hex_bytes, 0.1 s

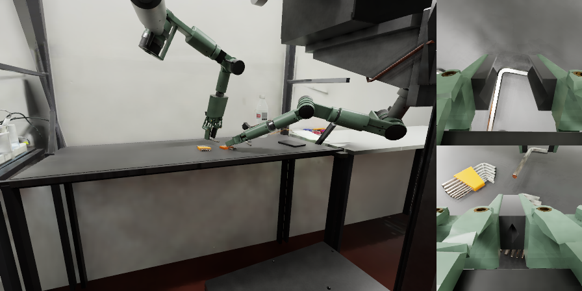R 50 201 914, -80 44 41, 49 7 87, 0. L -38 186 1013, -23 96 19, 64 0 77, 30. Camera 226, 0 23 97, 100 0 0

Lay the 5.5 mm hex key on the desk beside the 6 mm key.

800800800800800800FFF7D48A17E17D3807882C34
